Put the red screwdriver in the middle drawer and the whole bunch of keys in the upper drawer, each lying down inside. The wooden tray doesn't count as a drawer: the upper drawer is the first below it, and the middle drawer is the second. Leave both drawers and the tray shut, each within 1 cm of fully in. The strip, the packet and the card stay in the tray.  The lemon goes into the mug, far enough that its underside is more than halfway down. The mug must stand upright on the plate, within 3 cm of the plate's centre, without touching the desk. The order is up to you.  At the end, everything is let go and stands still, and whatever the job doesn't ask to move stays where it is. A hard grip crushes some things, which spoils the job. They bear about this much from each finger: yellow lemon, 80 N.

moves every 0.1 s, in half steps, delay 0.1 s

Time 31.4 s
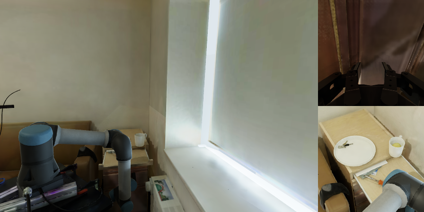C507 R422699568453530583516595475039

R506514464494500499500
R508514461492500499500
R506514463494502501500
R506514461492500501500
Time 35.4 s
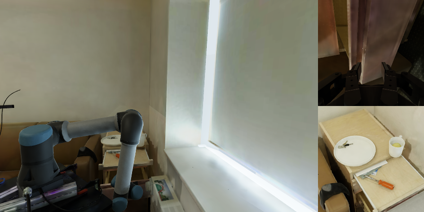C507 R433691509444550566526586457039

R491434417469466501500
R496432424471466501500
R502428429471466501500
R512424439473480493500
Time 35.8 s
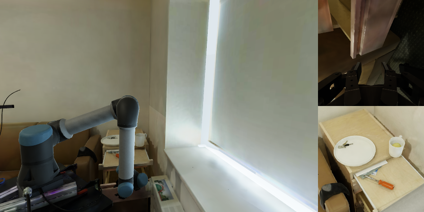C507 R430679494431559542535578448039

R517422448476490488500
R525418460480508476500
R532416467483518471500
R540410476483526465500
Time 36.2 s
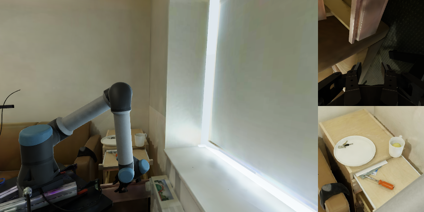C507 R433665485436571529544565438039

R546408481483526465500
R549406486483524465512
R549406486483524465512
R549404486483524465512
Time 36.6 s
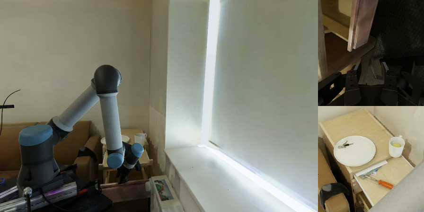C507 R440649482457586529545548425044

R549404486484526463500
R549404486484526463500
R549404488483526465500
R530436493489516478500
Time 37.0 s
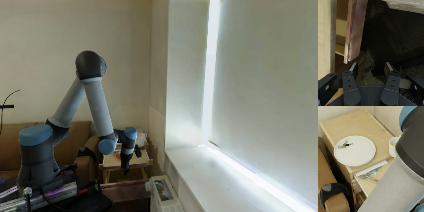C507 R449632479482595525541530414051

R513472496495506491500
hold
hold
hold
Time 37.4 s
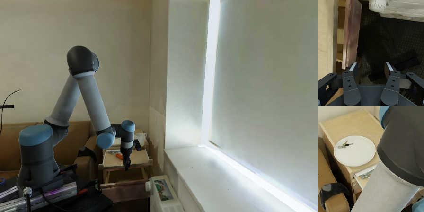C507 R452626478490597522539524411051

hold
R502498502
R501498506500504500500
R502498512498508502500
R501500520495514503500
R499502528493516503500
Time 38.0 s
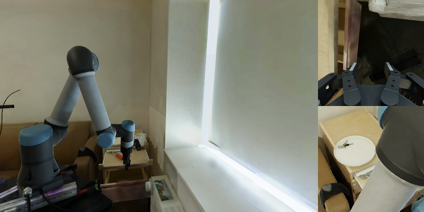C507 R452626480490597522536524410051

R496502534493520505500
R495502540491524505500
R493502545491528507500
R489504553489530506500
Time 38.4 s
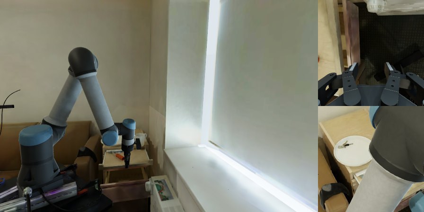C507 R451626486490598518522520405051

R489502557489532506500
R486502561487534504500
R483502564488536502500
R479502567488536502500
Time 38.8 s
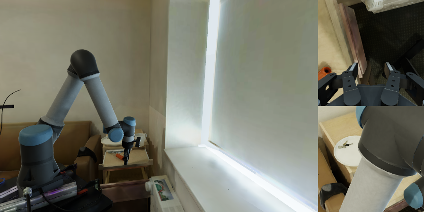C507 R450626495490599514504514401051

R476502569489536502500
R474502569489538502500
R472502570490538500500
R468500570488538498500
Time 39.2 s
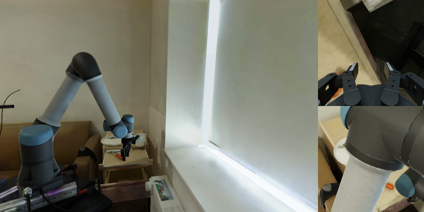C507 R445626509492599508477506403051

R464500569490536498500
R463500567490536498500
R463500565492534497500
R464500561492534497500
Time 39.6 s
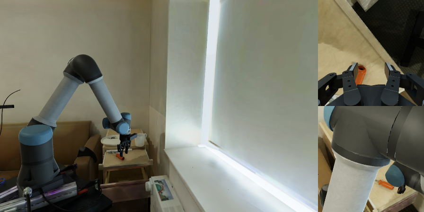C507 R440625520495600504458502409051

R463500555494530497500
R463500551496528497500
R466500545497524495500
R471502538497520495500
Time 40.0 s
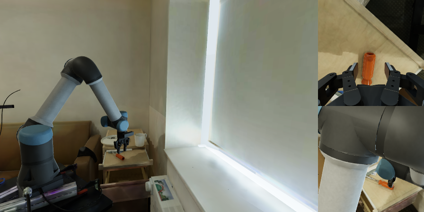C507 R433625532498600501439500421051

R477502529496516497500
R482502521498512500500
R488502514500508500500
R493502507
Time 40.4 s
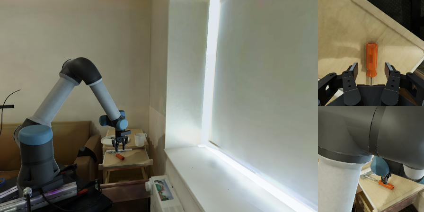C507 R429625537500600500431500427051

R498502502
hold
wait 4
R498514500
R498524502
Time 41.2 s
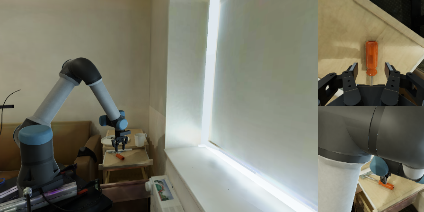C507 R428625538500600500431500428051

R498534502
R498532502
R498526500
R498526500
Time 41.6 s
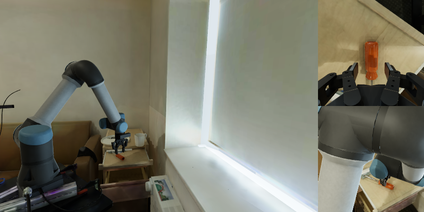C507 R428630538500600500431500428051

R500528500
R500534500
R500534500
R500526500
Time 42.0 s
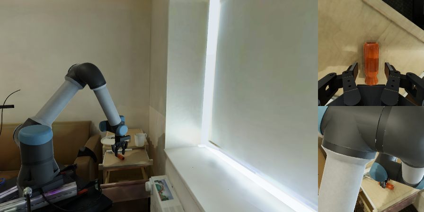C507 R428636538500600500431500428051

R500516502
R500510502
R500506502500500500460
R500504500500500500460
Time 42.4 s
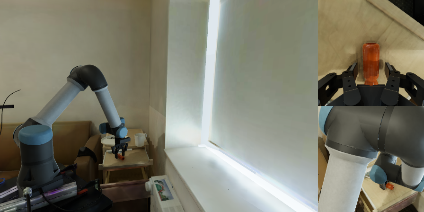C507 R428639538500600500431500428050

R502500500500500500460
R500500500500502500466
R500500500500502500472
R500500500500500500472
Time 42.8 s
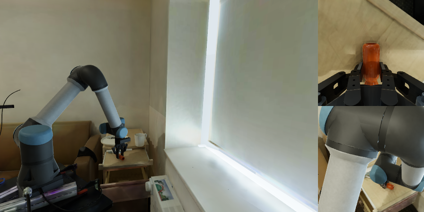C507 R428639538500600500430500428029

R500500500500500500472
hold
hold
hold
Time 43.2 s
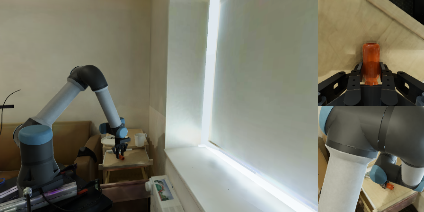C507 R428639538500600500430500428029

hold
R503478494
R506454491
R511444480504486499490
R515452472507474497490
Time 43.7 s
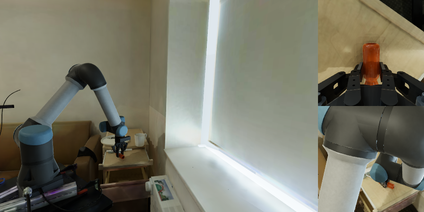C507 R428635537500600500431500428029

R519460461511464496490
R521460459511462496490
R524460455513460496490
R526458454511460498490
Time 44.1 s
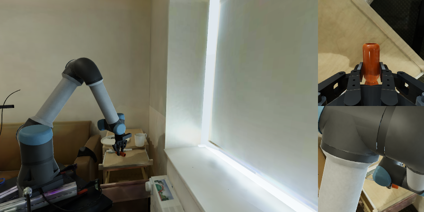C507 R431628529501600506448505415029

R526458452511462498490
R526458452511462496490
R524458451513462496490
R524458451513460496490
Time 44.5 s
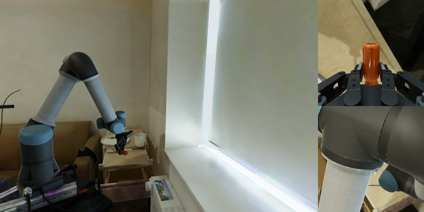C507 R435622522500599511468511406029

R524458451511460496490
R524460451511460496490
R524460451511462496490
R524460451511462496490
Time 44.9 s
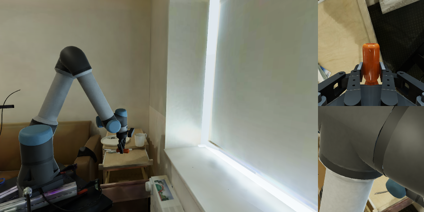C507 R439614511497598519497519402029

R523460449511462496490
R523460449511460498490
R515472468508476499490
R508486487504490499490
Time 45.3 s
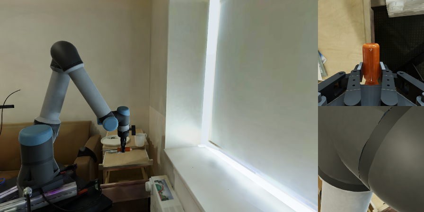C507 R443608502494597524521525405029

R502496500
hold
hold
hold
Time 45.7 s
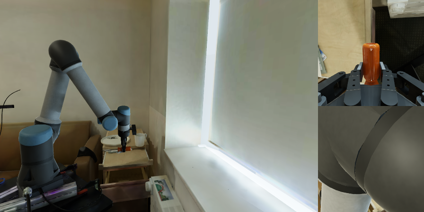C507 R444607502493596525523526406029

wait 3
R504512501
R512544504506500503490
R519586507512500504490
R521622506517500507490
R516644503521500506490
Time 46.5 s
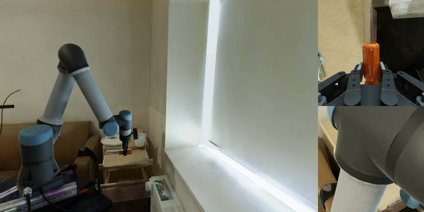C507 R446617503492595530522531408029

R505648497521500506490
R491634494521500506490
R483606493517500505490
R485570493512500504490
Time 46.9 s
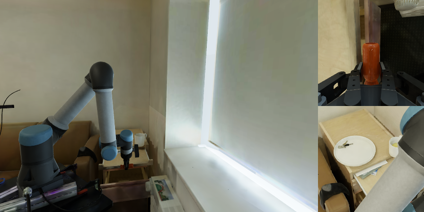C507 R448639502490591541521542412029

R490534496
R496510499
hold
hold
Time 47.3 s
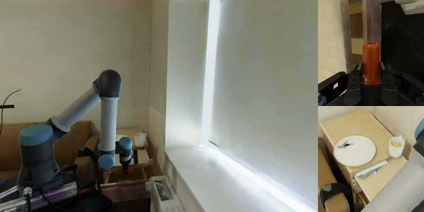C507 R446647502489588546521547414029

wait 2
R496502512
R492502523
R491502533
R491502533
R493502533
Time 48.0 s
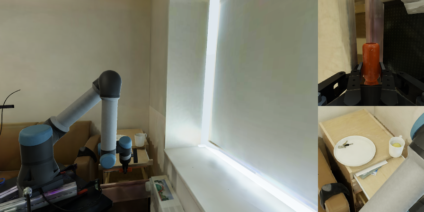C507 R445648505489588546521547414029

R493502531
R493502531
R494502521
R492502521
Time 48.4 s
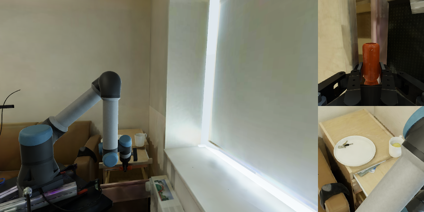C507 R444648511489588546520547414029

R492502523
R491502531
R493502531
R493502533
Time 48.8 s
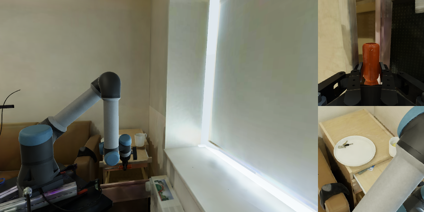C507 R442648516489588546520547414029

R493502533
R491502533
R495502519
R495502519
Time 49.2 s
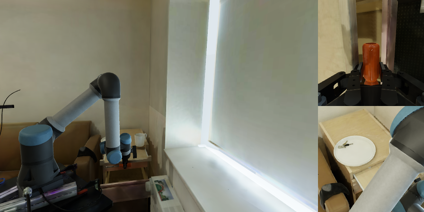C507 R441648521489588546520547414029

R494502523
R491502533
R491502531
R491502531
